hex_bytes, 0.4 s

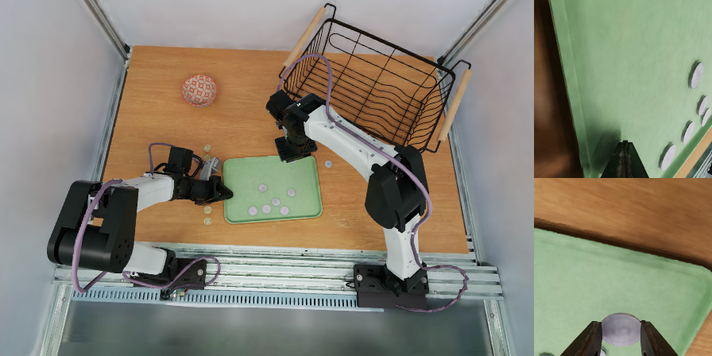R 87 759 311, 0 100 -1, 95 0 30, 24. L -102 809 211, 74 68 5, 68 -74 3, 0. Camera 823, 1 95 31, 100 -1 0

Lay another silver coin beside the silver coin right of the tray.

7FA80B801800800800DA480080080080A801801FFF
